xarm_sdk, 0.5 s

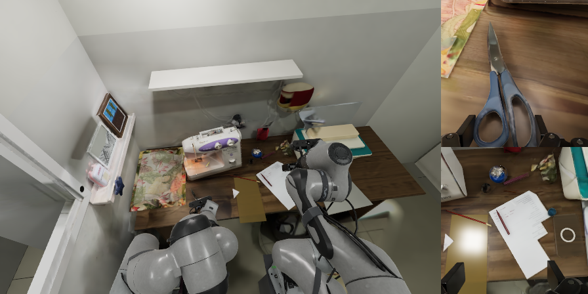R 345 -360 386, 45 -1 -90, -1 -100 1, 88. L 345 100 25, 59 15 -79, 25 -97 0, 66. Camera -127 -2 1159, 63 -3 -77, -8 -100 -3
right.set_servo_cartesian([344.8, -360.2, 385.8, 179.4, -26.5, 0.0])
right.set_gripper_position(850)
left.set_servo_cartesian([345.1, 99.7, 25.4, 179.8, -37.6, 14.7])
left.set_gripper_position(632)

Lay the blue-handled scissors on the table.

left.set_servo_cartesian([345.9, 90.5, 9.9, 179.7, -37.7, 14.3])
left.set_gripper_position(436)
